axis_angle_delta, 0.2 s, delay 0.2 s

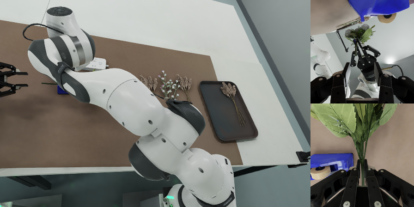R 468 134 119, -7 0 -100, -99 -11 7, 11. L 460 303 137, 13 -99 1, 93 12 35, 47. Camera -36 -5 851, 49 -27 -82, -8 -96 27

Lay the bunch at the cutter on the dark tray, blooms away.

right position: 2.8 -10.0 1.7; rotation: -0.52 0.73 0.44 0.7; gripper: 0.0
left position: -0.6 0.1 -1.1; rotation: 0.13 -0.99 -0.01 51.4; gripper: 4.6
